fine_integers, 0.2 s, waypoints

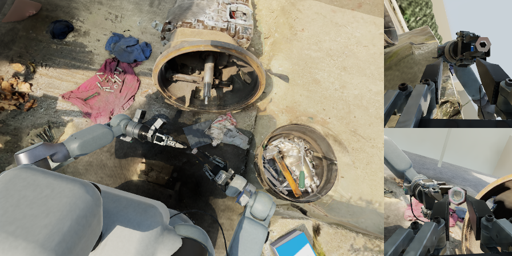R 280 -171 407, 42 91 0, 85 -39 36, 21. L 298 -105 353, -11 -97 24, -23 26 94, 38. Camera 138 -189 1389, 23 6 -97, 27 -96 0
27983,-17105,40666,-13900,-13061,-17728,2072,29830,-10452,35251,13085,-2448,1289,3788

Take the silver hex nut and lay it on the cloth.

27743,-17262,40090,-14044,-12867,-17624,0,29226,-11319,38735,12044,-1839,1247,3772
